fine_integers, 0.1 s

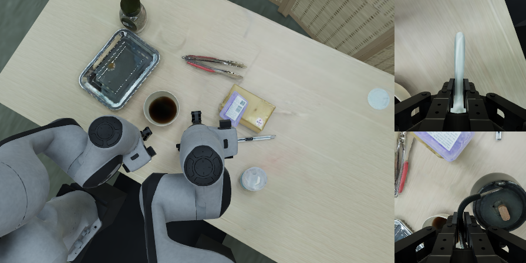R 407 14 176, 27 18 -95, -80 -50 -33, 7. L 291 170 71, 0 0 -100, -87 48 0, 11. Camera 312 -34 1001, 11 5 -99, 45 -89 0
40688,1406,17604,-24832,13770,-2232,714,29106,17004,7140,-15930,27022,39,1101

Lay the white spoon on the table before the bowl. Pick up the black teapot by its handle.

42550,1115,18755,-23938,14339,-2915,30,29321,15916,4353,-16031,27057,26,0
